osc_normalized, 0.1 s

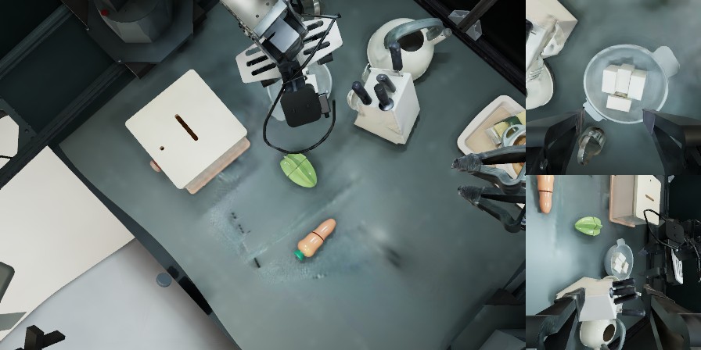R 90 -131 254, -18 74 -65, 2 67 75, 55. L 104 150 118, 26 -11 -96, -83 48 -28, 62. Camera -123 10 713, 9 9 -99, 70 -72 0

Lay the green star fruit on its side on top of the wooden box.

[0.000, 0.000, 0.000, 0.000, 0.000, 0.000, -0.77, -0.063, -0.045, -0.009, 0.002, 0.049, 0.089, -1.00]
